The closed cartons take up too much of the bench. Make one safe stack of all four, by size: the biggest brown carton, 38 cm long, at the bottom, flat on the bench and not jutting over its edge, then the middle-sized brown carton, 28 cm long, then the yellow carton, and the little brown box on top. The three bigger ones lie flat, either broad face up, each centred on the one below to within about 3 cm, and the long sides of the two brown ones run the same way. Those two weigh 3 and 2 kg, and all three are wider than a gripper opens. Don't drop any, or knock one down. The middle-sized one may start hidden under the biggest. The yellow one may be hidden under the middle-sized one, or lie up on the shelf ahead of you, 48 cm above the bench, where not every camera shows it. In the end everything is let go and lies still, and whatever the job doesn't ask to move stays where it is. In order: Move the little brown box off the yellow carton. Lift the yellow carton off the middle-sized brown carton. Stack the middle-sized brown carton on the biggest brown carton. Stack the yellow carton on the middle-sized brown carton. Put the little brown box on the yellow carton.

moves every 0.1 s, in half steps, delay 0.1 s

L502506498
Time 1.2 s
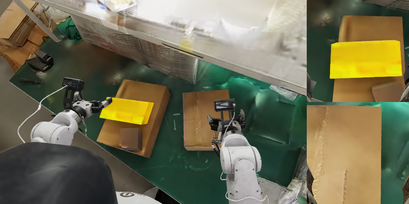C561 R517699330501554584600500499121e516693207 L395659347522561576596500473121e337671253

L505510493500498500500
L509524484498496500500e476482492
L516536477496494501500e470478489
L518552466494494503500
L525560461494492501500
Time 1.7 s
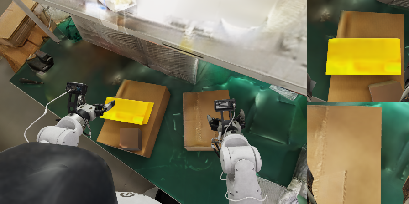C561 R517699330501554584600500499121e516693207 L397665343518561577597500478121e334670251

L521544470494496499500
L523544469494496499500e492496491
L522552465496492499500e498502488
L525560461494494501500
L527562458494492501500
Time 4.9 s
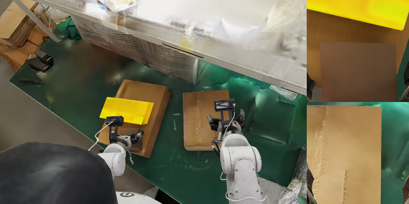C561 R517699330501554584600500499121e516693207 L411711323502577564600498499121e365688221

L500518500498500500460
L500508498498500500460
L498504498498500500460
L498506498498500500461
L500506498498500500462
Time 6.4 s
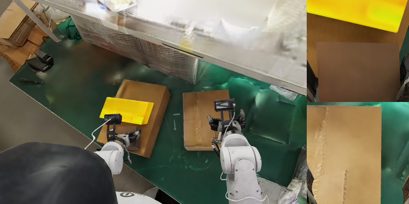C561 R517699330501554584600500499121e516693207 L411705322502578562600498499109e368689222

L500494502
L500496502
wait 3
L479500506
L455500510500502500490
L432502517500504500490
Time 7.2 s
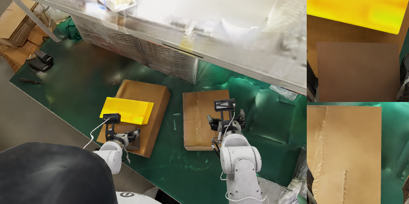C561 R517699330501554584600500499121e516693207 L408705324503578563600497498109e366688222

L424502518
L420502519500502502490
L447502512
L445502512
L440502515500504500490
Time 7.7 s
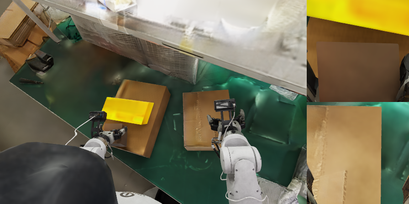C561 R517699330501554584600500499121e516693207 L393705327506578563600497494108e357685220

L420502521
L443504513
L445504512498502502490
L437506514e461480499
L416504520500502502490e455478498
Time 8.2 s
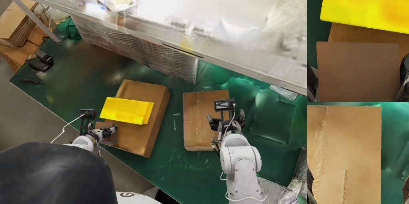C561 R517699330501554584600500499121e516693207 L378705331508578562600497491108e351682218

L443504513
L445504512500500502490
L440504515500504500490
L420504519
L443502513
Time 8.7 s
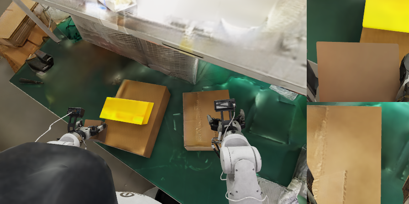C561 R517699330501554584600500499121e516693207 L363706335510577563599497488108e344679219

L448508516500502502490
L443514521
L431516523498502500490
L445526533
L453538541
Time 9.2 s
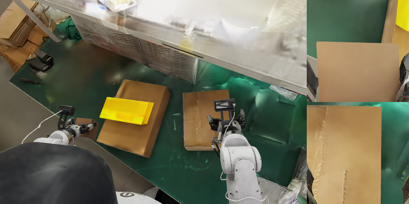C561 R517699330501554584600500499121e516693207 L350710341511577562599498486108e340677222

L467536533
L482544534
L491552540500502500490
L496562543
L496562543
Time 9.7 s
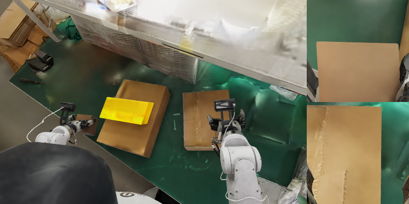C561 R517699330501554584600500499121e516693207 L345722350511577563599498485108e341678230

L498564541
L501558536
L502552524
L501550516
L501538506
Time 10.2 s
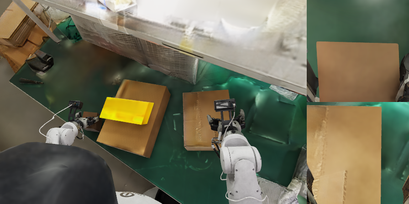C561 R517699330501554584600500499121e516693207 L345734357511577563599498485108e343679237

L500524500
L500510502500500500514
L500506500500500500513
L502504500498500500511
L502504498
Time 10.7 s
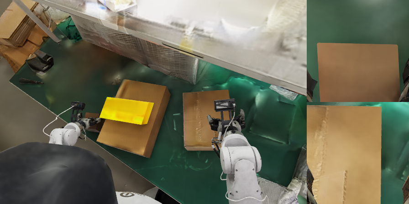C561 R517699330501554584600500499121e516693207 L345738358511577563599498485120e344680239

L502504498
hold
hold
L500484498
L499466496
L497432496
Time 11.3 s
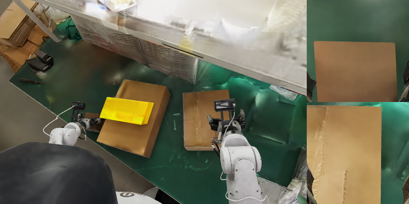C561 R517699330501554584600500499121e516693207 L346736357511578561599498485120e344680238

L495412495
L494438501
L496476503
hold
hold
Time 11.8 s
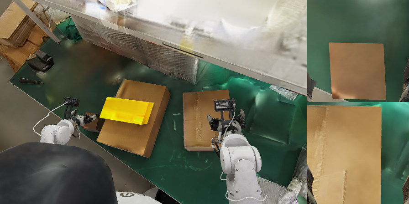C561 R517699330501554584600500499121e516693208 L345725357511578562599498485120e341678238

R492500501498500502500 L500484498498502498500
R484500501496498503500 L499470496493506495500
R466500502493496505500 L498444500488510492500
R452500505489496508500 L500426502484514491500
R461498507493496507500 L499436506491510494500
R450498507492496510500 L507456505491510494500
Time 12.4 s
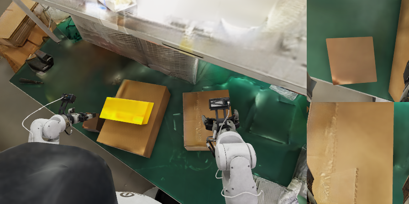C561 R510699330496559580600505501121e514694212 L346714356521583552597489478120e337674243

R434502506486496513500 L524472496486512490500
R432498509488494510500 L520474500486510492500
R435498510488494510500e502498544 L522482500486510492500e473468529
R430500509484494513500e505496548 L526486499486512490500e468462526
R424500508484492513500 L524490496486512492500
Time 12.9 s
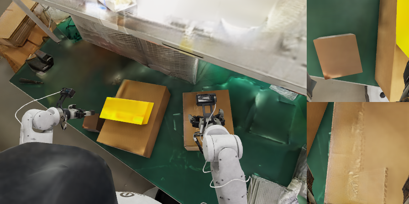C561 R494700331487569571599516503121e512694221 L352709355533586538593477471120e334669250

R449496508491494508500 L516492497491508496500
R446498506490494510500 L518490499491508496500e479470520
R436500506486494513500e504490544 L526490495486510492500e476462525
R420498509484494513500e508488553 L524490496485512495500
R450500507489494506500 L516492497491508496500
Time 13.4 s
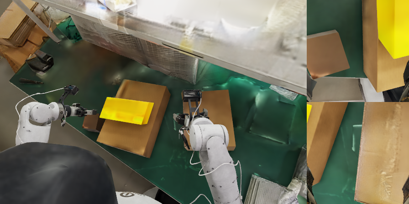C561 R478700333476575562596527505121e510692232 L358707353541588524588468466120e330662256

R448500506489494508500 L518488501493508493500e488472521
R436500506486494511500 L526490495486510492500e489466528
R422498506484492513500 L522490496485510495500
R454500506491494506500 L518492499491508496500
R452502505489496508500 L522490500491508494500
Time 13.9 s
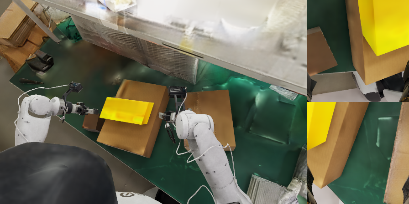C561 R465700334467578553593535506121e512689242 L363705352547587513584460463120e329658263

R434502504486494513500e502480544 L528490495488510492500e499472529
R422498506484492513500e497476551 L532486496486512490500e498464535
R455500508491496506500 L510494498489508498500
R452498507489496508500 L514492499491506496500
R436500506486494511500e485478539 L526490495488510492500
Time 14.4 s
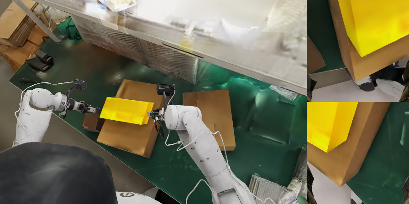C561 R450701335457580542589545505121e510685251 L370703351554584500577450462120e331652270

R422500506482492513500e482474546 L526488495486512492500
R452500507491496506500 L510492500491506498500
R452500505491496508500 L508494499491506498500
R444500504488496510500e485480529 L515492495491508494500e503462526
R444498504488496510500e488476533 L512494498491508498500
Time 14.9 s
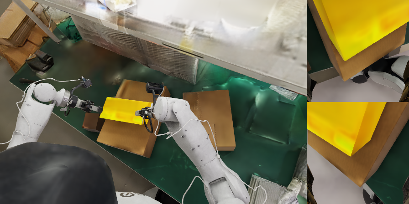C561 R434701335447579530584555503121e505681258 L376700350560579487570441461120e331645276

R465500507493496503500 L504496501494504499500
R468500504493496505500 L508496500496504499500
R470498504495498505500 L508496499496504499500
R476498502495498505500e501484518 L508496499496504499500
R480498504e510482519 L504498499
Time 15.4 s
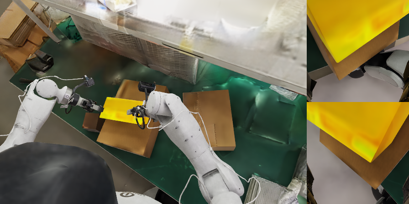C561 R427701336443579524581558502121e502678262 L377700350560578482568438462120e333640280

R491504506498500500500 L504498499498502498500
R488502502496500501500 L506496499
R486500501 L504498501498502498500
R484498501496498503500e505488513 L506498501e504480511
R486500499e506486513 L504498499498502500500
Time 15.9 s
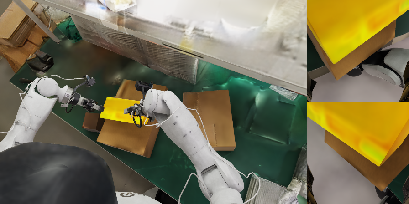C561 R422701336441578521580561501121e502675265 L379699350562576479566436462120e334637282

R498502502
hold
hold
hold
R493530503 L508528499
R485558505 L516558497
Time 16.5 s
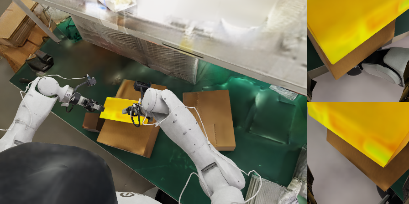C561 R422702338441578521580560501121e502674266 L380700350561576479567436462120e334636283

R486552499 L513554494
R481536497496498501500 L515536491
R476526504 L519528494
R472514501500498502500 L529520491500502498500e503494506
R473498499501496504500 L531506490499504496500e501486506
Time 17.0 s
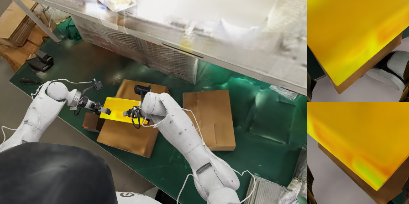C561 R418712338441578520580560501121e499675265 L385709348562575479566435462120e336639284

R477488496 L519494494
R481482495503496504500 L520488496501502496500
R485470495e506492509 L518476499
R485458495e508488513 L518464499
R511454484 L542458484
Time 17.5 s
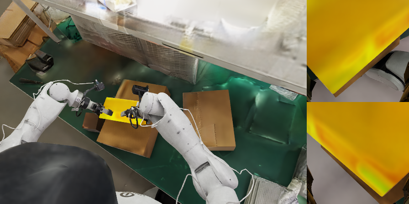C561 R416709338441578519580560501122e500674266 L385707347561576478566435462121e335636283

R531460472 L562460472e477472488
R526474475 L556472473501504496500e485476495
R520482476 L548482475
R518482474501496504500 L546488475
R518486478e535502493 L546490475
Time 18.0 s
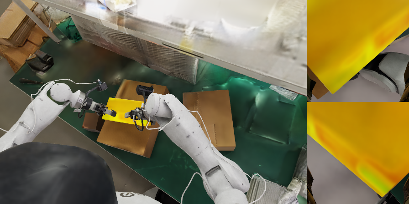C561 R425706333441578520580560502122e508676264 L394703342562576479566435462121e331632281

R513486481501496504500e532498496 L541490478
R509488484 L537492481
R504486487 L532492484
R499488486 L528494485
R500488488 L528494487
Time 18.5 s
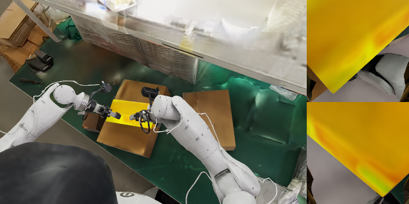C561 R430705330441578519580560502122e514676262 L399702339562576479566435462121e330632280

R500486488e518494501 L528494487
R500486488e521492502 L528492487
R498488490502496502500 L524492487
R493488493502496502500 L521494490
R489486494503496504500 L517494493
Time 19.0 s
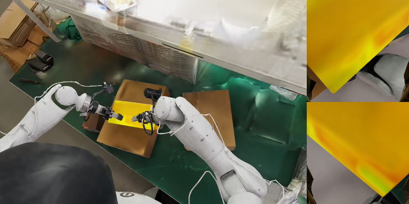C561 R432705329441578519580560502122e518676261 L401702338562576479566435462121e329632280

R487486494503496504500 L515494493
R487488494503496504500 L515494493
R487488496 L515494495
R487488496 L515494495
R487488496 L515496495
R487488496 L515496495
R487488496 L515494495
R487488496 L515494495
R487488496 L515494495
R487488496 L515494495
R487488496 L515494495
R512486479 L541494478499500496500
R538486464501494504500 L566492461
R553486458501494504500 L578490447
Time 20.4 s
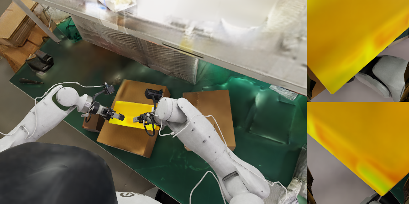C561 R437705326440578518580560503122e522676259 L406702335562576480567435464121e329632279

R530486474 L554490463
R529486472 L554490463
R540486462503496504500e556492471 L566490459500500498500
R553488458e567486465 L578488447
R532490474 L554490461499504496500
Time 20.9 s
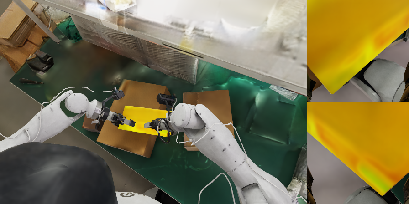C561 R448704319439577518579561504122e533676252 L417701328562576481568435465121e329632279

R529492472502494502500 L552492462499504496500
R540488464503494504500 L563494458
R555490457 L577492445e513524506
R531492472 L553492460e509520502
R524492463e540480472 L547490457
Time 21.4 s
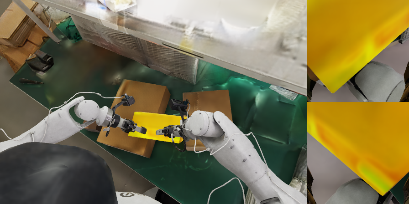C561 R461704311440578517580560505122e545673242 L430701319562576480567435465121e330635280

R525490447501494504500e548476461 L549490446501500496500
R537494436500494502500 L558490428
R533494435 L553490425
R531494435502496502500 L551490423499502496500
R530494433 L550492421
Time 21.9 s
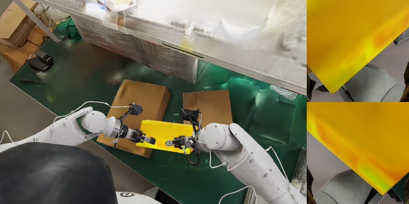C561 R470704297439577516579561506122e555668230 L439701306563576482568435466121e331637279

R516492456 L534492445
R516492456500496502500 L534492445
R522490445503494504500 L542492439500500498500
R532494433 L550492419e514534499
R516496456 L534490445e510526498
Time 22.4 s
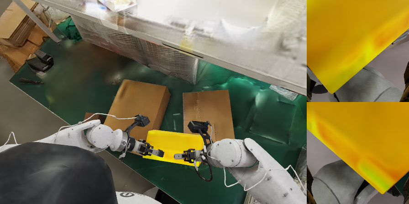C561 R478703285438577516579561508122e563658217 L447701292562576483569436467121e332641279

R516498456 L535490449501502494500
R522496445 L542494443
R529502436498496502500 L547496426
R523522439 L542514433
R520538443 L542530439499502496500
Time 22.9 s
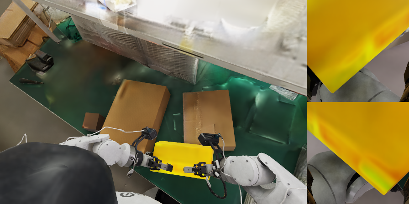C561 R486705275438577517578561508122e570640208 L454703281563576484569436467121e336648279

R509534450496494503500 L531526449
R504544458496492501500 L527534460497504494500
R497556474 L522550476
R494560481 L520560476
R492558487499502506500 L518562478
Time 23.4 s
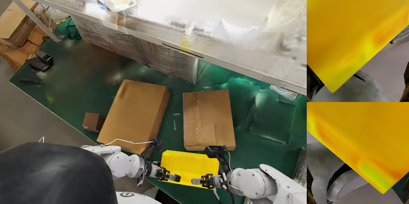C561 R490720267439578514579560510122e572632208 L459716274564575484569435467121e341655278

R490560490501500506500 L519564480
R488550492501500506500 L517554483e515536481
R487542494501500506500 L515544485e513532481
R487538498501498506500 L516536489
R486524499501498506500 L515524493499500494500
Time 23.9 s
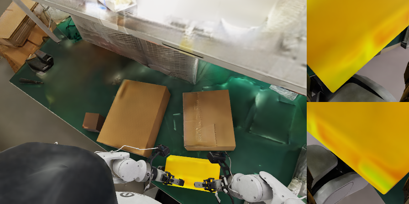C561 R491734265439578514579561509122e567647200 L460732272563576483569435468121e344662275

R484512501501500506500 L513512492
R490504502 L509504494502500498500
R496504501500500502500 L505502495
R506504499500500498500 L495504497500500502500
R516506499499502496500 L486508501
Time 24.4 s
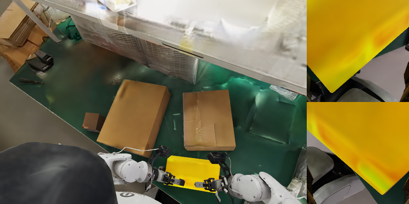C561 R491737265438577514579561508122e566650200 L460735272563576484569435468121e344663274

R530482496 L470484504
R541456492500500500500 L456456506
R527466493 L475462507
R511492492e505480503 L493484505
R497500496e497506493
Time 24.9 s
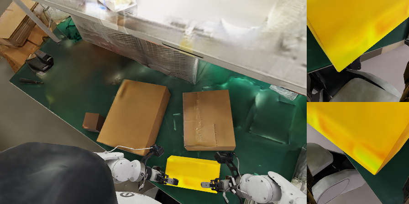C561 R498732264439578514579560508122e570638203 L454730272563576484569436468120e339659273

hold
hold
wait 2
R501496504 L501496508
R503492507502498500500 L504492511
R508480521506498501500 L509480527502494500500
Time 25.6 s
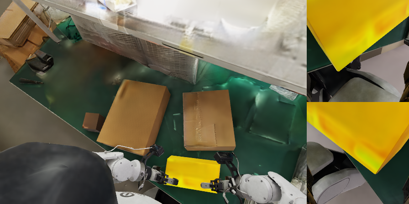C561 R497732264439578514579560508122e570638203 L454729273563576484570436468120e339658274

R509472529506498501500 L515472538502492498500
R516464540508498499500 L524456552504490497500
R519454547510498498500 L526448564504490497500
R525442560512496498500 L532436575503488495500
R527438566512494498500e504486511 L534434585504484497500
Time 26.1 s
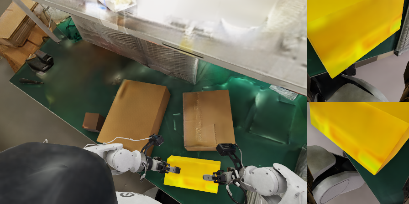C561 R501723273439577518579560513122e572634206 L458720284565576489571435473120e341657277

R530436576514496497500e497522496 L535434589504484497500
R529434580516496499500 L537434589504486497500
R528450576516498499500 L534452583506486497500e532504520
R525464571514498499500 L530466576506488497500e532508516
R519476558510498500500 L524482561502490498500
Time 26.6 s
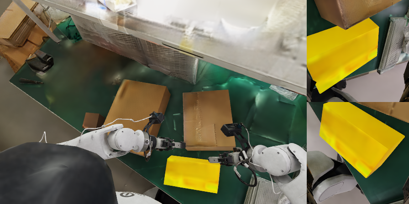C561 R509710291440576523580556523122e570641208 L466706306567574501573434481120e348656283

R517484560512498500500 L524490563502490498500
R522492563512498500500 L527496568502488498500
R521496559510498500500 L526498564502488498500
R521502559508498500500 L526506564502490498500
R519510559508498500500 L527514568502490498500
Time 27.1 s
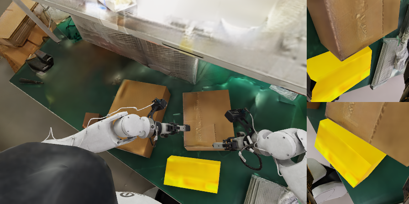C561 R514709305440575528579553530122e566653214 L472705321568573508573433487120e356657287

R522514561510498500500 L527518570502490500500
R519516558508498500500 L524516565504490499500
R517514550506498501500 L523514557504492497500
R514512540506498501500 L517514548502492498500
R511508528 L512510534
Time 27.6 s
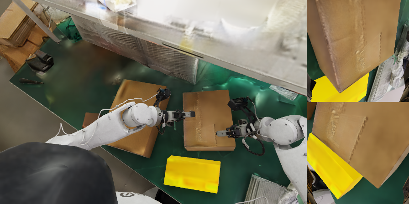C561 R519712317439573531579551535122e562661222 L477709336568572514573433493120e365658289

R508508521504500499500e501496516 L511506528502496500500
R506506519e503492516 L511504524
R509506517 L510504521502496500500
R507504515 L507504517
R505504513502498502500 L507504515
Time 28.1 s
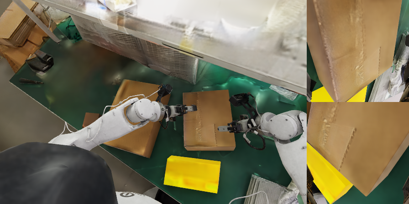C561 R520714322439572533579550536122e561661226 L479711341567572517573432494120e369658290

R504504509 L505504513
R504504509 L506504511
R504504509502500500500e503492507 L506504511500498500500
R504502509e505490507 L506504509
R505500503 L505502505
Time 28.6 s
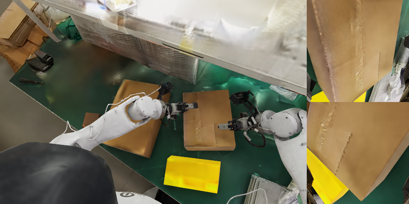C561 R521715324439572533578550537122e561662228 L480712344567572517574432495120e371658291

R502500502 L503500504
hold
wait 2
R496528501 L508520500
R490558502 L514540501
R483578497498502498500 L514556497500498502500
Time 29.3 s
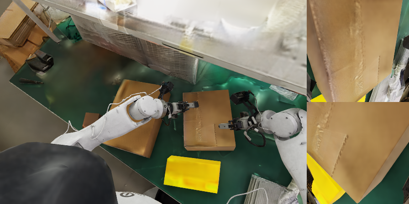C561 R521720325439572534579549538121e560662229 L482714345568571518573432495120e374658291

R485550497 L506538497
R481536497 L511530496
R478538502 L520528500
R467524498500496502500 L531512490500504498500
R463500499501494506500 L532490486501506496500
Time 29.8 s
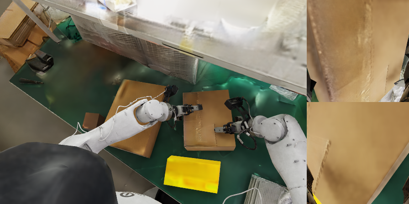C561 R516730325439572534579549537121e557666230 L486721344568571518573432495120e378661290

R466486502503494507500 L530478484501506494500
R467484500503494507500 L537470481500506490500
R462480501506494509500 L543462478500508488500
R456476502506492511500 L550456474501508486500
R458472504506492509500 L549454477501508486500e511506496
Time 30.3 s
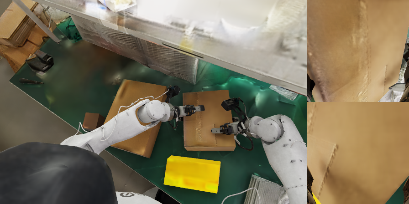C561 R514730325438571533578550538122e556667230 L487721344568571517573432494121e380661289

R460470505506494509500 L547452479501508486500
R460458505508494509500 L545442479502508487500
R460446505508494509500 L543432478502508487500
R454424505506494511500 L535410479502508487500
R448410504506492511500 L525396483500508488500
